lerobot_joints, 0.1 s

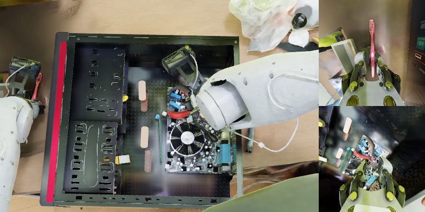R joints 22 -73 -56 -97 57 34 5, 444 -125 125, 35 4 -93, 26 -96 5, 32. L joints 33 -69 -25 -35 43 -10 -36, 583 283 19, 43 -5 -90, -46 -87 -16, 9. Camera 196 47 1079, 25 -8 -96, -29 -96 0
{"right_j1.pos": 22.3, "right_j2.pos": -73.3, "right_j3.pos": -56.1, "right_j4.pos": -97.3, "right_j5.pos": 57.1, "right_j6.pos": 33.6, "right_j7.pos": 4.8, "right_grip.pos": 27, "left_j1.pos": 32.5, "left_j2.pos": -68.9, "left_j3.pos": -24.6, "left_j4.pos": -35.3, "left_j5.pos": 43.5, "left_j6.pos": -10.0, "left_j7.pos": -35.6, "left_grip.pos": 8}

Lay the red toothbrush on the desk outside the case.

{"right_j1.pos": 21.2, "right_j2.pos": -74.0, "right_j3.pos": -56.5, "right_j4.pos": -96.3, "right_j5.pos": 56.8, "right_j6.pos": 33.4, "right_j7.pos": 4.6, "right_grip.pos": 27, "left_j1.pos": 32.4, "left_j2.pos": -69.5, "left_j3.pos": -24.4, "left_j4.pos": -34.6, "left_j5.pos": 43.6, "left_j6.pos": -10.2, "left_j7.pos": -35.4, "left_grip.pos": 0}
